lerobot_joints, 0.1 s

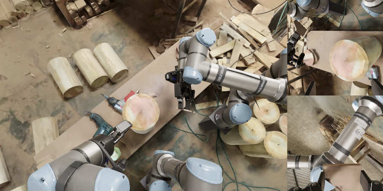R joints -57 -90 -90 -160 168 -29, 244 -6 488, -70 71 -7, -44 -51 -74, 59. L joints -50 -78 -60 -154 62 222, 322 254 596, 4 -57 -82, -5 82 -57, 87. Camera 247 224 1224, 20 -17 -96, -65 -76 0
{"right_j1.pos": -56.9, "right_j2.pos": -90.2, "right_j3.pos": -90.0, "right_j4.pos": -160.0, "right_j5.pos": 168.1, "right_j6.pos": -28.6, "right_grip.pos": 68, "left_j1.pos": -49.7, "left_j2.pos": -78.0, "left_j3.pos": -60.2, "left_j4.pos": -154.2, "left_j5.pos": 62.3, "left_j6.pos": 221.6, "left_grip.pos": 100}

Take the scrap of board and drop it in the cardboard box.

{"right_j1.pos": -50.3, "right_j2.pos": -93.7, "right_j3.pos": -81.1, "right_j4.pos": -178.5, "right_j5.pos": 187.4, "right_j6.pos": -24.5, "right_grip.pos": 34, "left_j1.pos": -49.7, "left_j2.pos": -78.0, "left_j3.pos": -60.2, "left_j4.pos": -154.2, "left_j5.pos": 62.3, "left_j6.pos": 221.6, "left_grip.pos": 100}
